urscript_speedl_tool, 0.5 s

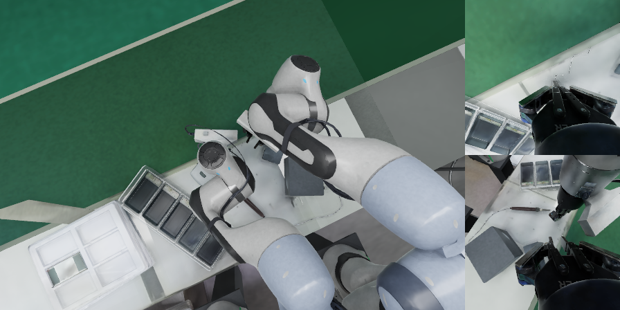R 65 897 147, -28 88 -38, -79 1 61, 28. L -41 1019 82, 3 100 1, 100 -3 -1, 0. Camera 1032, 0 99 12, 100 0 0

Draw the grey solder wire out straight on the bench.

speedl(in_tool([0.000, 0.000, 0.000, 0.00, 0.00, 0.00]), a=5) # right
rq_move(175) # right
speedl(in_tool([-0.002, 0.012, -0.033, -0.06, 0.04, 0.01]), a=5) # left
rq_move(255) # left
